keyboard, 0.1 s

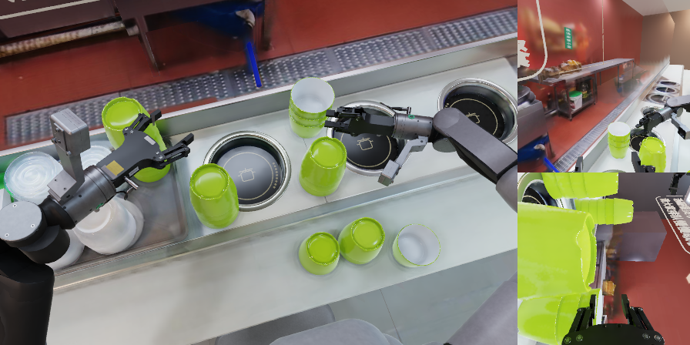R 169 769 484, -97 9 21, -8 -100 4, 36. L -151 572 342, 63 19 75, 77 0 -64, 70. Camera 1047, 0 91 41, 100 0 0

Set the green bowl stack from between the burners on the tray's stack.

R> d12 f15 s5 k1 q1 l1 x1
